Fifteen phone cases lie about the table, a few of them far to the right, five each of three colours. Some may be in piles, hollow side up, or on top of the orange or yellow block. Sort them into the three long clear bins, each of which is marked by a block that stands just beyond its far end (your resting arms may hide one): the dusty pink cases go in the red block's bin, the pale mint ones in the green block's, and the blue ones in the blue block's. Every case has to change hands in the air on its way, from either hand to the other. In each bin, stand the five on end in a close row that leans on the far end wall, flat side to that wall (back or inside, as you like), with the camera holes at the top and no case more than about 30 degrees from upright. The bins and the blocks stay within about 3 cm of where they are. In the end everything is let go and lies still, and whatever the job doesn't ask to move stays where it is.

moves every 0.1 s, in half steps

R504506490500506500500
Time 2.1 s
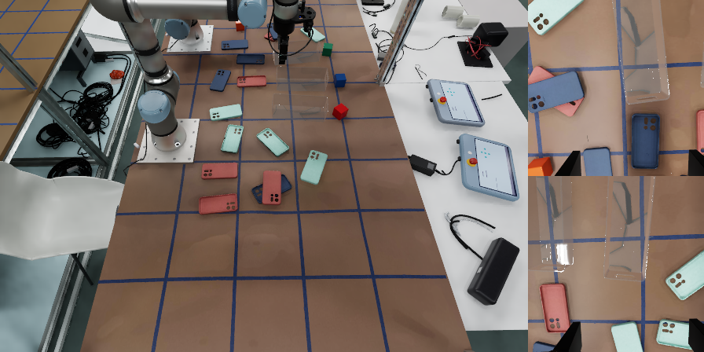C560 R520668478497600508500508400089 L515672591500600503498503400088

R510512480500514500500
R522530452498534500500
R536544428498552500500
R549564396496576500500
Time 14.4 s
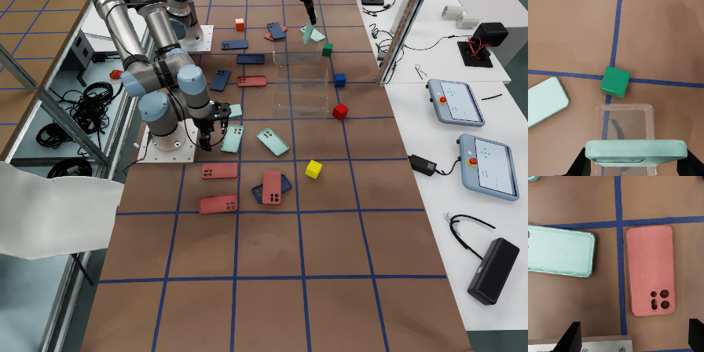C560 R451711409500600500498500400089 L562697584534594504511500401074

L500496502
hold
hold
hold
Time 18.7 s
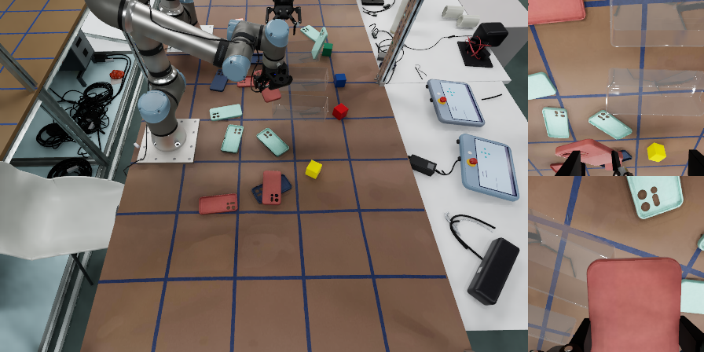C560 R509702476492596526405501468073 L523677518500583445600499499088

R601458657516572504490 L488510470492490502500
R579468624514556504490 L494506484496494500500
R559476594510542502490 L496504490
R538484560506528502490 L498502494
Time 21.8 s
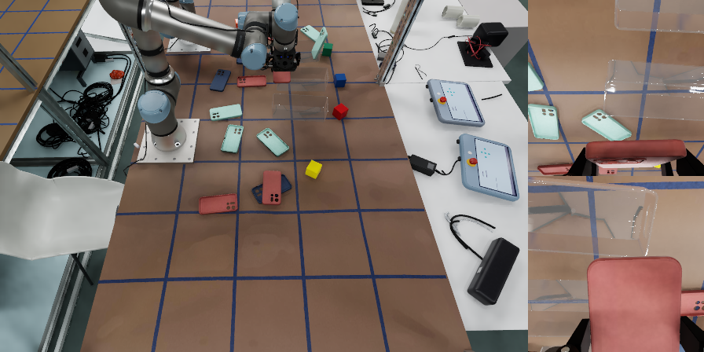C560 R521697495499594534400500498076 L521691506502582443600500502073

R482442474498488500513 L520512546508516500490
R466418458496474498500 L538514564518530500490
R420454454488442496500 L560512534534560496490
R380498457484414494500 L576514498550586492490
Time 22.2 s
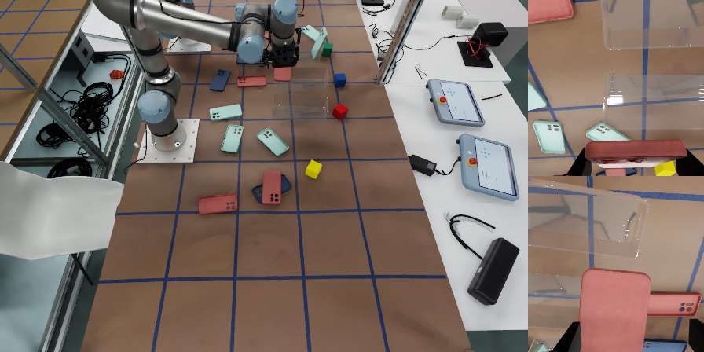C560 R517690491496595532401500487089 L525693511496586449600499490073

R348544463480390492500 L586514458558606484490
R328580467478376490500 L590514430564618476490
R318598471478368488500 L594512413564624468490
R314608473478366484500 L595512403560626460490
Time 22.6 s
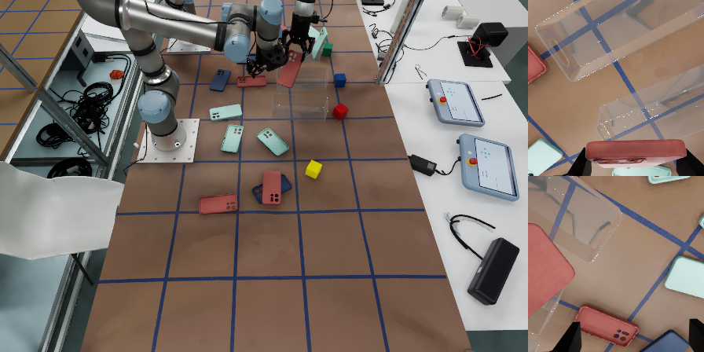C560 R501696487488597522415501448089 L535694506487595473588498452073

R314612473482364480500 L597512399554628452490
R314612473484364478500 L597512395548628444490
R316612475488366476500 L597512395540626440490
R318612475490366476500 L597510395532622436490
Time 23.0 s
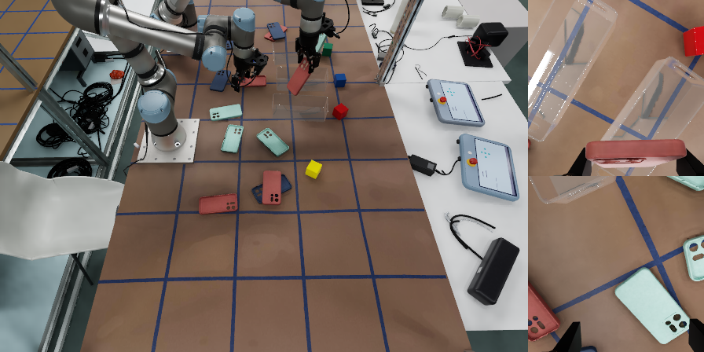C560 R475711484489599506463502407089 L548696493504600500544498410073

R334602477494380478500 L589508404522610440490
R352592481496392478500 L580506414516598444490
R386572485498416484500 L562504434510574456490
R414554488500436488500 L546506450506556468490
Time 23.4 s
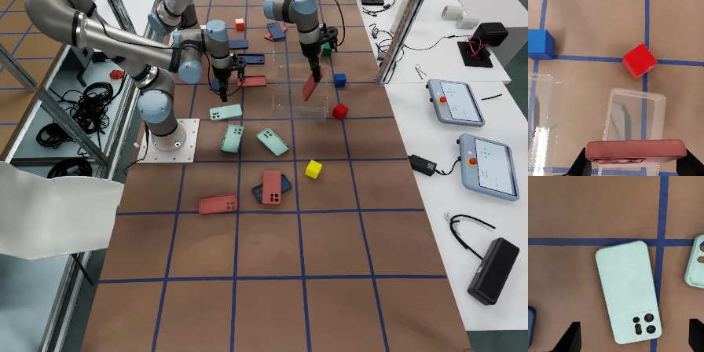C560 R457722482497600501508501400089 L558696482528596500504499400073

R446536492500460492500 L528506468504536480490
R468522496500476496500 L516506482502522488490
R482512498500488496500 L508506490502512494490
R492506498500494498500 L504506496500506498490
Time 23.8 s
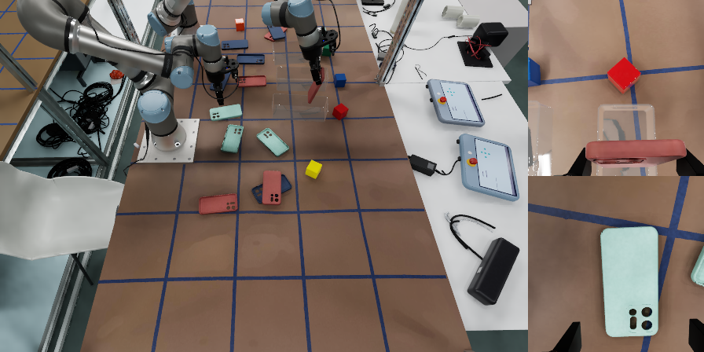C560 R453725481499600501520501402089 L561696479534594498492500400073

R496502498 L502506498
L502504500
L502504500
hold
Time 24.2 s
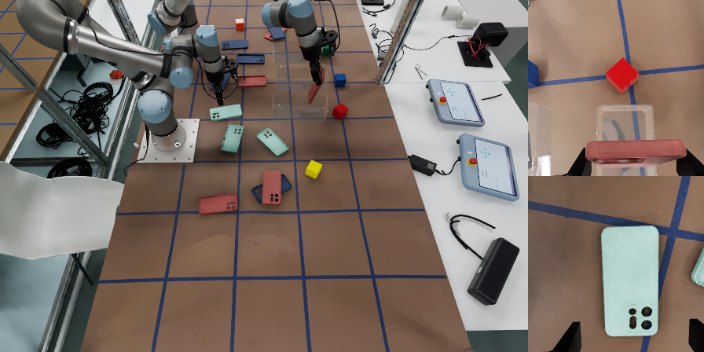C560 R452725481500600501522501402089 L561696479535594497491500400073

hold
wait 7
R506512502 L508510500
R512522502 L516522498
R528552504 L540550498
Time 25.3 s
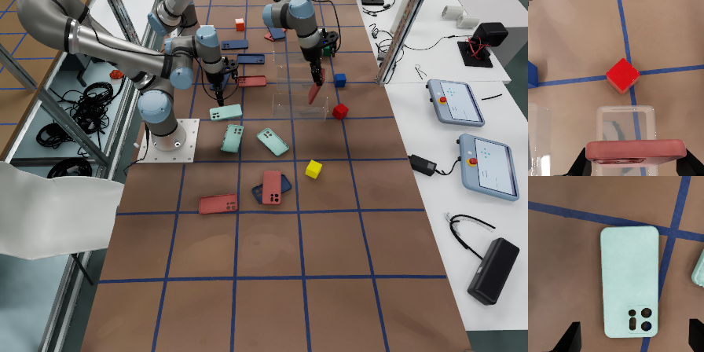C560 R453726481500600501522501402089 L562698479534594497491500400073

R542578504 L560576496
R544596504 L570592494500502500490
R542606504 L576602494
R530600504 L566596494
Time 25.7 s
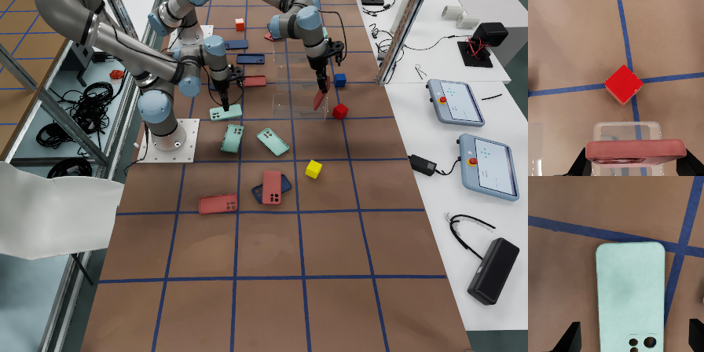C560 R458737481499600501522501402089 L570708478534594497491500400073

R520592502 L556588496
R512572502 L540570498
R506554500 L526554498
R504534500500500500462 L516534500
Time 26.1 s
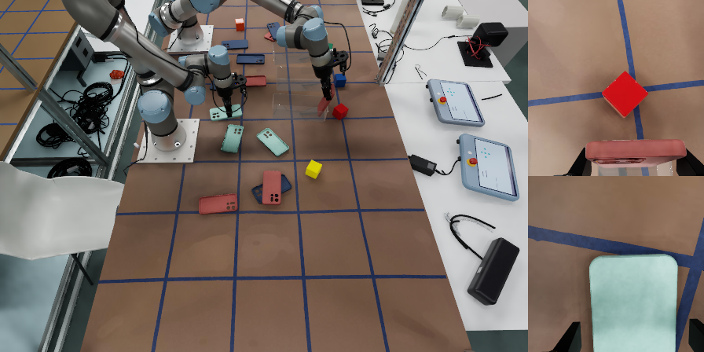C560 R459746482499600501522501402089 L575717478534594497490500400073

R502520500500500500462 L508520500
R500510500500500500462 L504510500500502500516
R500504500 L502504500500502500516
R500490500500500500475 L494488500500500500516
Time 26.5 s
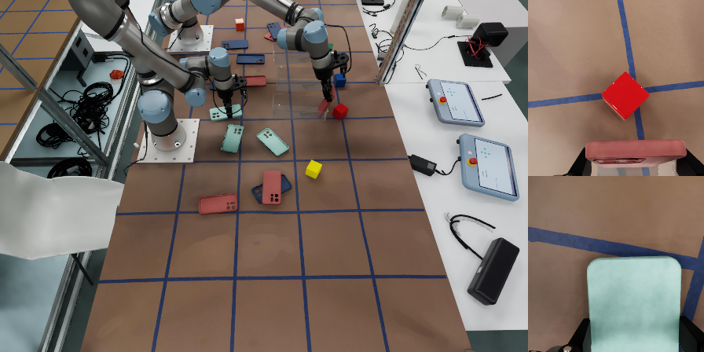C560 R459748481499600500522501402074 L576719478534594497490500401073

R500476500500500500477 L486476500500500500516
R500438500500500500477 L462438504500498500514
R504404500500500500477 L440402508500496502500
R516364512500510502490 L416380544500476512500
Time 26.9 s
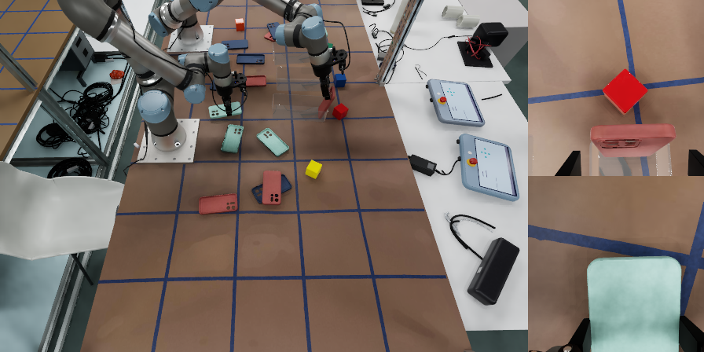C560 R459744481499600500522501402074 L573715478534594497490500401088

R528334524498522504490 L400372581500458524500
R556338554498548508490 L393384621496436536500
R582350578498570512490 L391398651494418546500
R607378601500592516490 L391410671488408552500
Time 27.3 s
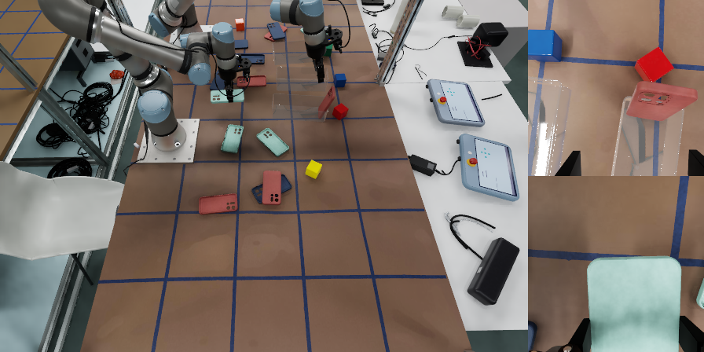C560 R464725485497600500509500400074 L562701488524597502509499400088

R623402617502604520490 L391418681484400554500
R633420627506614522490 L391422683478398554500
R641432633508618522490 L393424685472396552500
R643438635510620522490 L393426683466396550500
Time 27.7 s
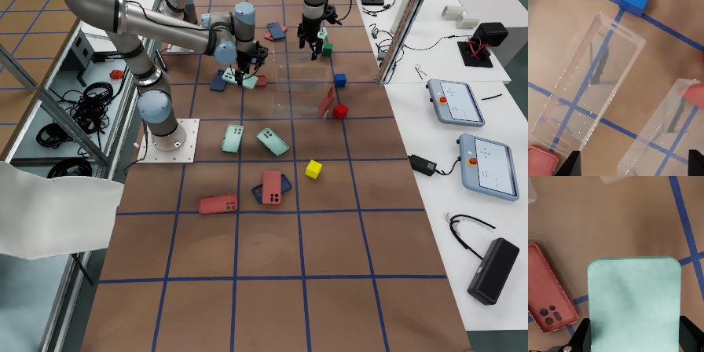C560 R481713501489599506460501408074 L548691513498600498553499415088

R645442637512620520490 L395426683462396546500
R647442637516620520490 L395428681456396542500
R647442637518620518490 L395428681452396536500
R645444635520618514490 L397434677448396530500
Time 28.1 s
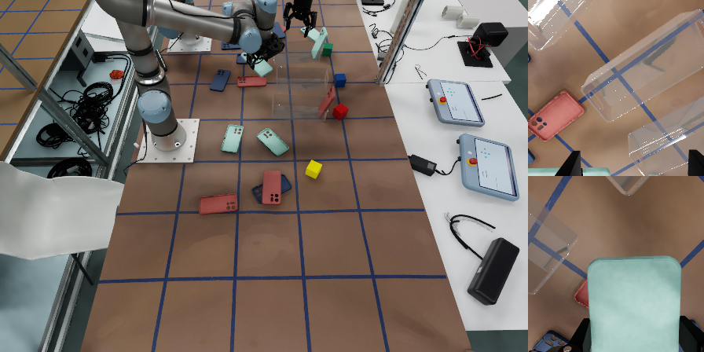C560 R496707515487598516424501434074 L537683532486597480581500441088

R643444631522616512490 L399438673444394524500
R629450619520604508490 L407458649446402518500
R615454605518592506490 L415476626450410512500
R586464582514570504490 L434498582462432506500
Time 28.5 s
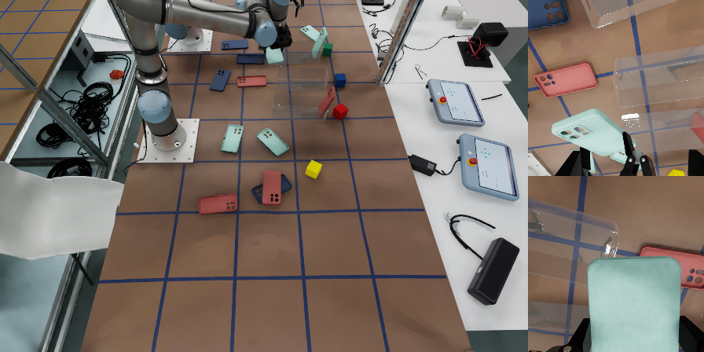C560 R514700532494595530402500480074 L525676554493587451599500485088

R566474562512552502490 L454516546472452504500
R542482540508532502490 L470518522484470502500
R524490524504520500490 L484514508490484500500
R514494514502510500490 L490508502496492500500
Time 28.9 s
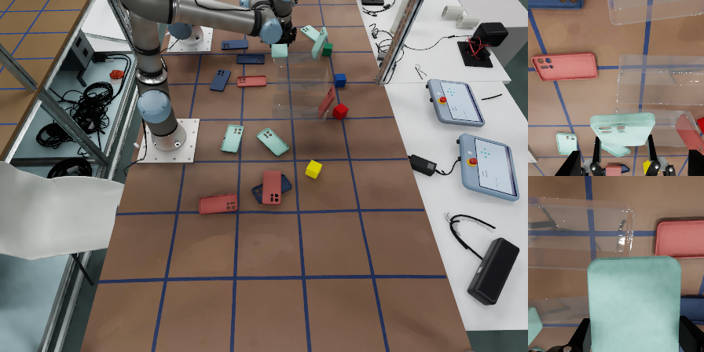C560 R520697537499594534400500497074 L521678558500582443600500500088

R508496508 L494504500
R504498506 L496500500
R502498504
hold
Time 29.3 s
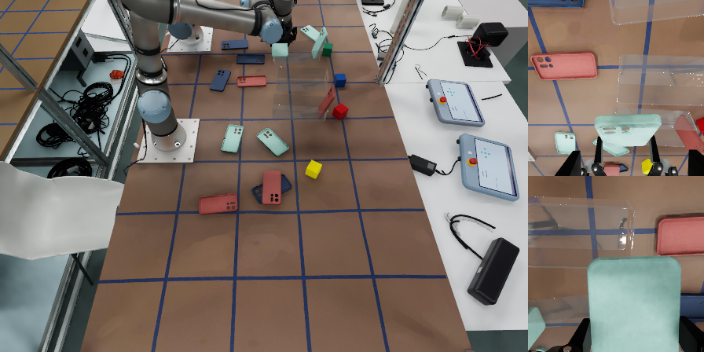C560 R520697538499594534400500498074 L521678558501582443600500501088

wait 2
L498508494
L498518488
L498542472
L498564458
L498576452
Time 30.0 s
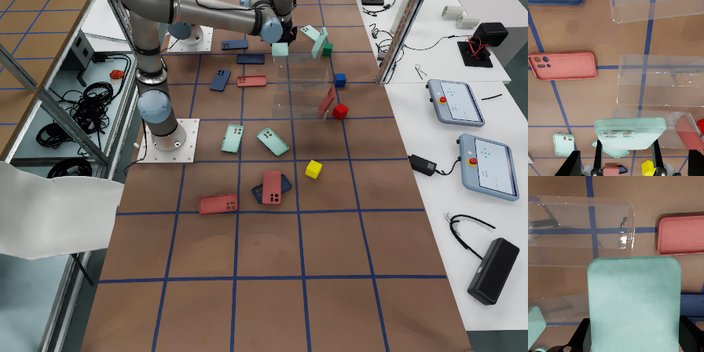C560 R521697538500594534400500498074 L520682556501582443600500502088

L498578450
L498564458
L498552466
L498534478498500502462
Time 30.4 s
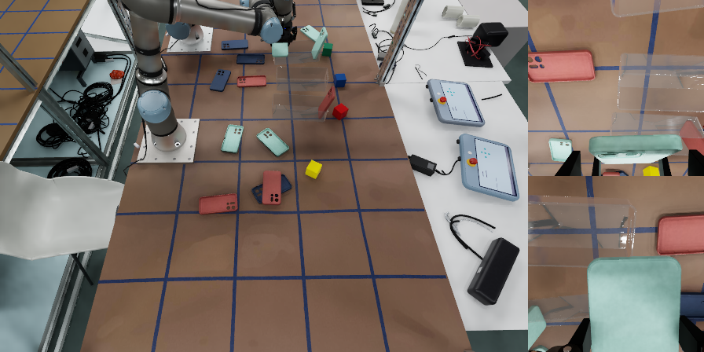C560 R521697538500594534400500498074 L520690550501582443600500502088

L500522486498500502462
L500512492498500500462
L500508494
R500500500500500500515 L500506496500500500474
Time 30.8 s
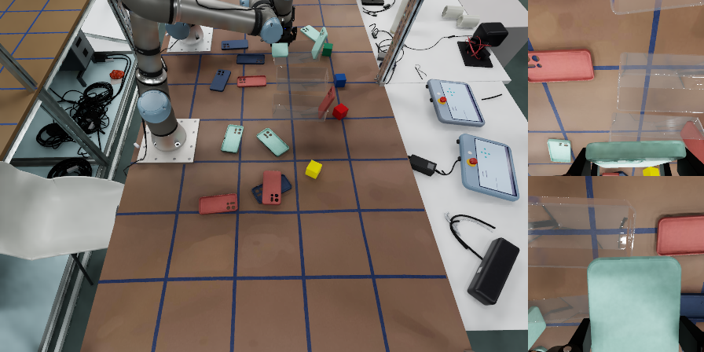C560 R521697538499594534400500498074 L520691549501582442600500502074

R502500500502500500515 L498506496500500502476
R502486496502500500515 L500506508500500502476
R502472492502500500515 L502506520500500502476
R484442478498502500513 L514510556506508502490
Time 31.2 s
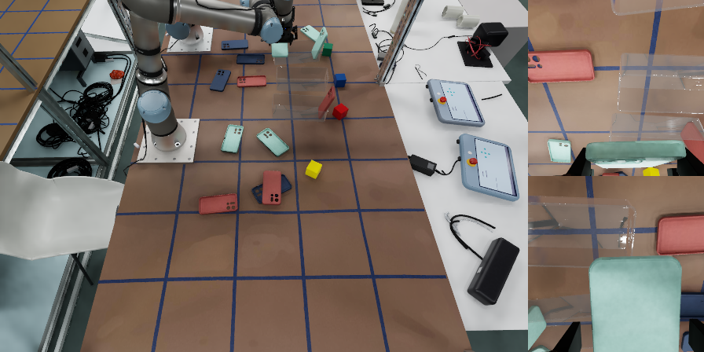C560 R521697538499594534400500498089 L520692550501582442600500502074

R466416468496504500500 L526512586512518500490
R416452476488508500500 L551514602528544496490
R372494489482512500500 L569514606544568494490
R336544503478516500500 L583512598556590486490
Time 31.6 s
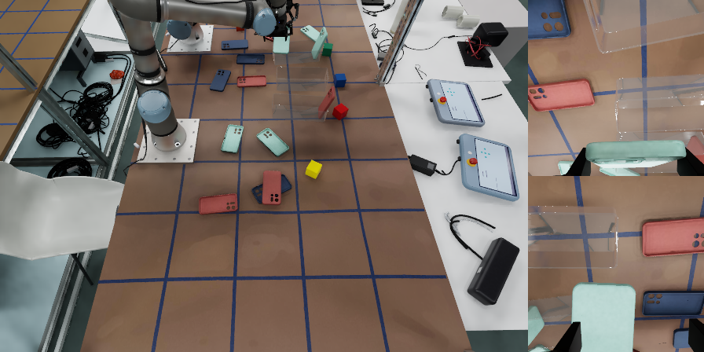C560 R513690535500595531400500501089 L525693561494587451599499487074

R312578513476516500500 L590512588566604480490
R302598519474518500500 L596510575568612472490
R298608521474518500500 L600508569566616464490
R294612521474518502500 L602508565562618456490
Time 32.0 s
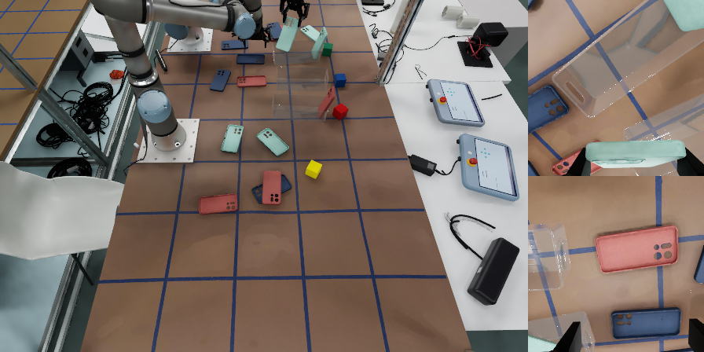C560 R490701537502598520400500508089 L536695571490598481583498445074

R294614521474520502500 L606506563558620450490
R296612521474520502500 L606506559550616442490
R300610521474518502500 L604504557544614440490
R320600519476516502500 L590506550532600444490
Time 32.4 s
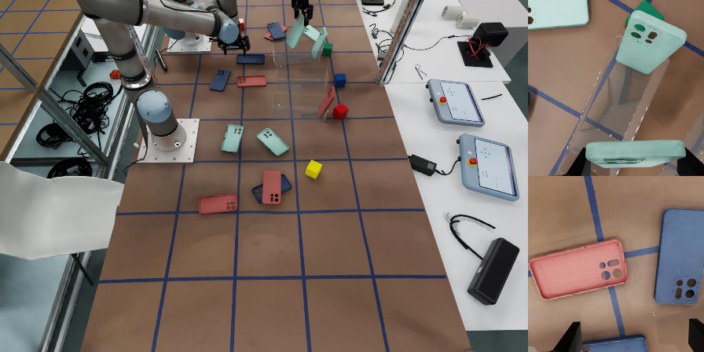C560 R465714540502600509401500516089 L549696579510599503547498412074

R338590517478514502500 L578500544524588448490
R374570513484512502500 L560500532516568458490
R406552509488510502500 L544498526512552468490
R440534504492506502500 L528500516508532478490
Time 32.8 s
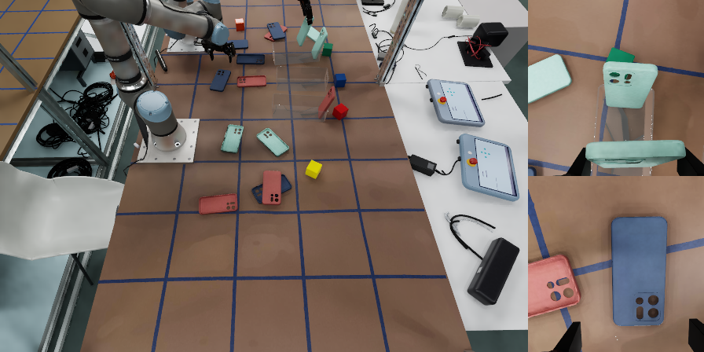C560 R450723542501600502402500521089 L557696583528596505519499402074

R464520502496504502500 L516500510504520488490
R480512500 L508500504502510494490
R490506500 L504500502500506496490
R494504500
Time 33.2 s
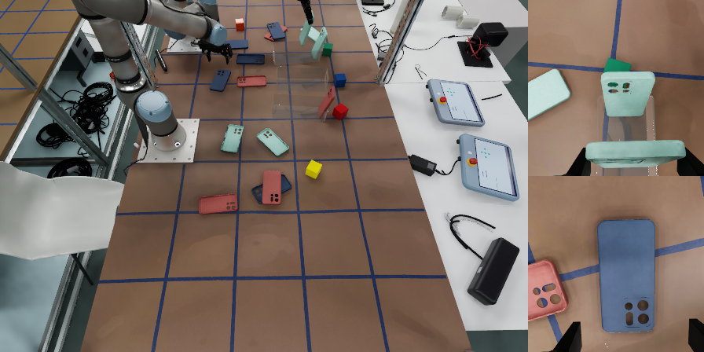C560 R446725542500600501403500522089 L559696584533594504511500401074

R496502500
hold
hold
hold
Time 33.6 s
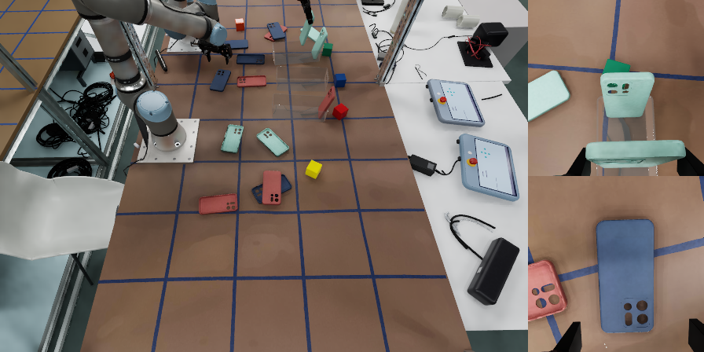C560 R446725542500600501403500523089 L559696584534594503510500401074

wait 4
R500510492 L510510502
R498522486 L518520502
R496550468 L544548504
R492576452 L566574506
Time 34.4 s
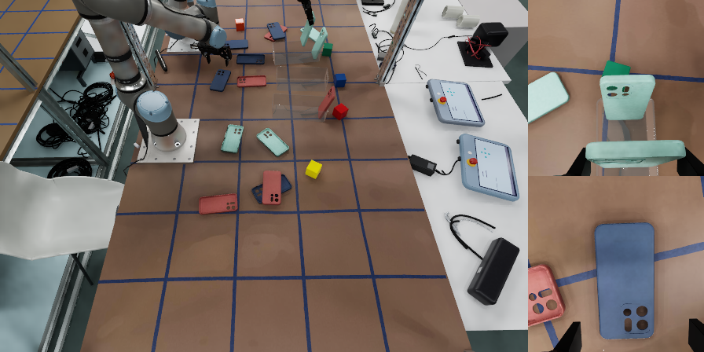C560 R445728541500600501403500523089 L561699584534594503510500401074

R492596450 L578592508
R492606450 L582602508500500502490
R494600462 L572598508
R496592474 L560590506
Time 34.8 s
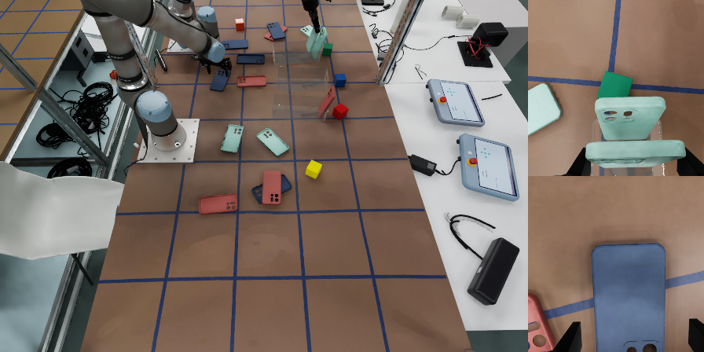C560 R444740535500600501403500523089 L570710585534594503510500401074

R496572484 L542572504
R498554490 L530556504
R500534494498498500462 L518538502
R500520498498498500462 L510524502
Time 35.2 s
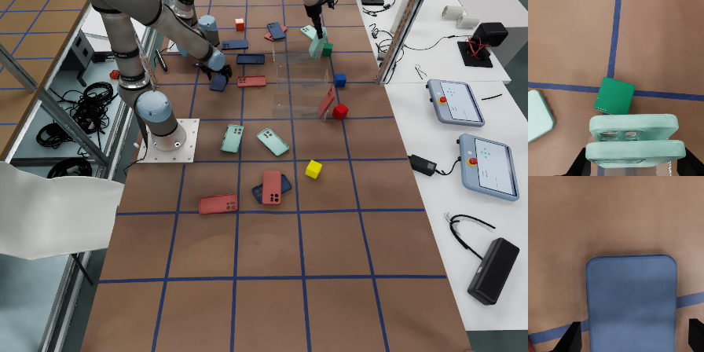C560 R443747534500600500403500523089 L574717586533594503510500401074

R502510498498500500462 L506514500500500500515
R502504500 L504508500500500500515
R502490500500500500475 L496494500500500500515
R502476500500500500478 L490482500500500500515
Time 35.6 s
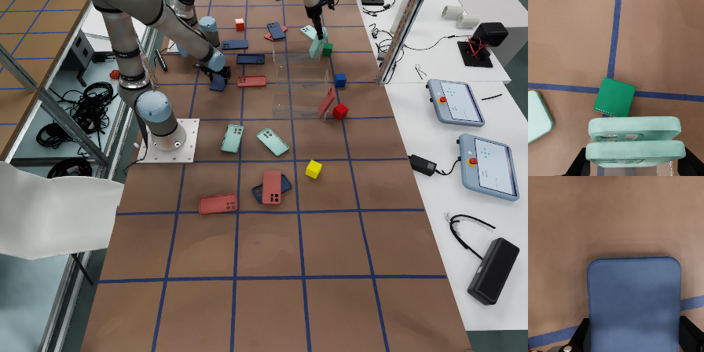C560 R443748534500600500403500522073 L574718586533594503510500401075

R502436500500500500478 L470450498500500502513
R502400502500500498478 L450418496
R520360500502498498490 L422392484498480514500
R538330500504496498490 L398374471496462524500
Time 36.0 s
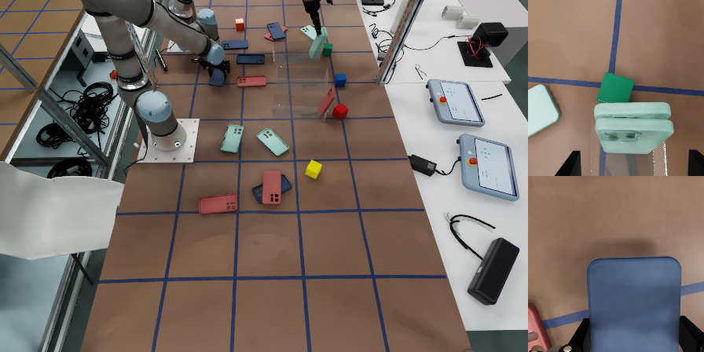C560 R444740534500600500403500522073 L571711585533595503511500401088

R584334496510492498490 L384378455490436540500
R624346493516488496490 L376382443484416550500
R660374489522486496490 L374394435474402556500
R686396489524484496490 L372402429468394560500
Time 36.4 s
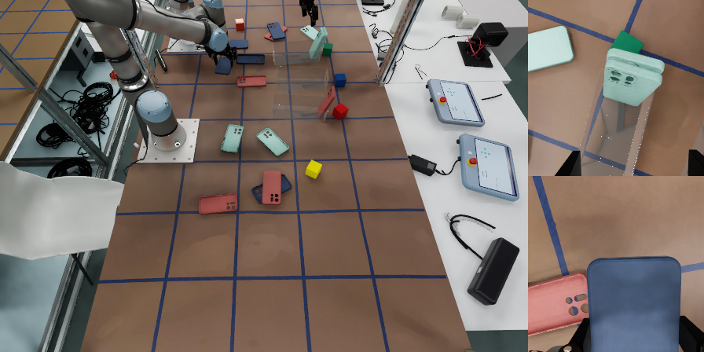C560 R457720533501600506402500518073 L555696579512599504542498409088

R702412487526482496490 L372406425460390558500
R712420487528482496490 L374410421454388556500
R716426485528480496490 L376414419446388550500
R718428485528480496490 L378416415442386544500
